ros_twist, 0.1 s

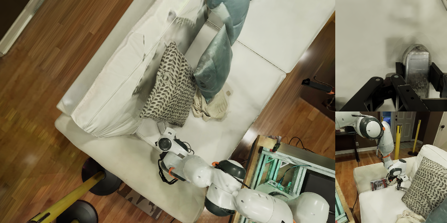R 592 -96 154, -1 1 -100, 80 59 0, 41. Camera 612 -204 1658, 2 -5 -100, -95 -32 0

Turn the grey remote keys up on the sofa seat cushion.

twist: {linear: {x: -0.121, y: 0.087, z: 0.094}, angular: {x: 0.68, y: 0.12, z: -0.36}}
gripper: {position: 0.002}
